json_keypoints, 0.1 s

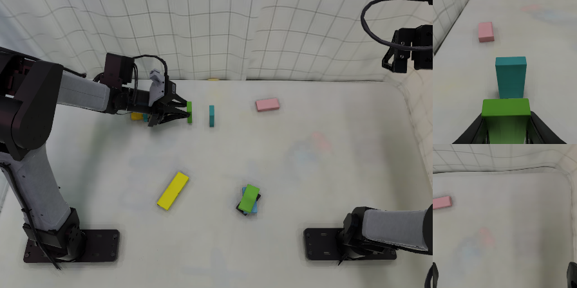R 271 -359 320, 46 -1 -89, -3 -100 -1, 98. L 333 71 65, 5 -93 -37, -100 -4 -3, 30. Camera -91 4 738, 43 -2 -90, -1 -100 2
{"right": {"points": [215.5, -358.1, 426.6, 273.0, -300.0, 320.7, 269.0, -418.1, 319.7]}, "left": {"points": [327.1, 182.5, 109.0, 308.0, 70.1, 63.9, 357.6, 72.1, 65.4]}}

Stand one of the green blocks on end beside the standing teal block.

{"right": {"points": [215.4, -358.1, 426.8, 273.1, -299.9, 321.0, 269.2, -418.1, 320.0]}, "left": {"points": [325.5, 174.3, 104.1, 317.0, 61.2, 63.7, 337.0, 61.4, 63.7]}}
